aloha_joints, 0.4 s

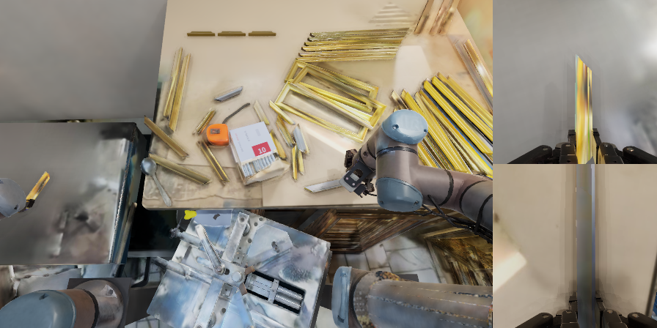R joints 78 -91 144 -143 -91 -114, 347 -325 19, 0 0 -100, -98 -22 0, 21. L joints 117 -87 143 -154 -98 228, 285 640 20, 16 -6 -98, -35 -94 0, 20. Camera 79 0 757, 40 -1 -92, -1 -100 1
[2.044, -1.515, 2.502, -2.682, -1.711, 3.976, 0.22, 1.357, -1.591, 2.517, -2.500, -1.583, -1.995, 0.24]

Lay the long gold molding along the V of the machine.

[1.499, -1.970, 2.656, -2.363, -1.654, 3.585, 0.00, 1.357, -1.591, 2.517, -2.500, -1.583, -1.995, 0.00]
